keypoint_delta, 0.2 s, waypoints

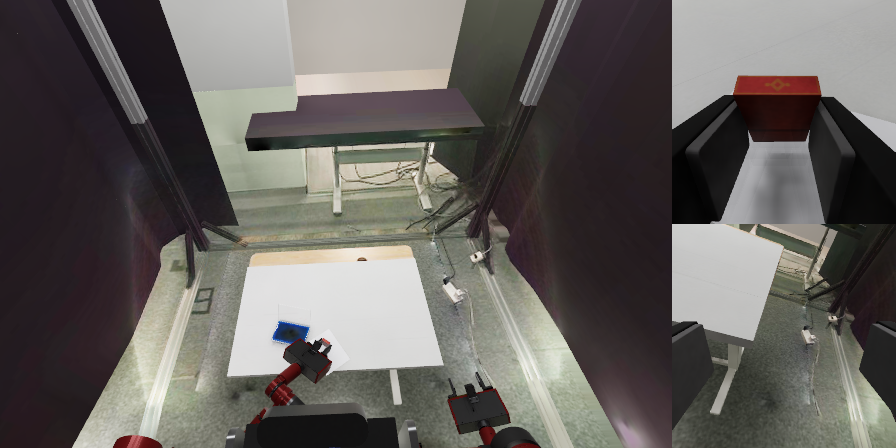R 383 1125 375, -2 37 93, 95 -28 13, 78. L -85 1181 524, 51 52 69, 81 0 -59, 31. Camera 1226, -2 71 70, 100 3 0

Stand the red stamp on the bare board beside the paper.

L500510500491501507508501494
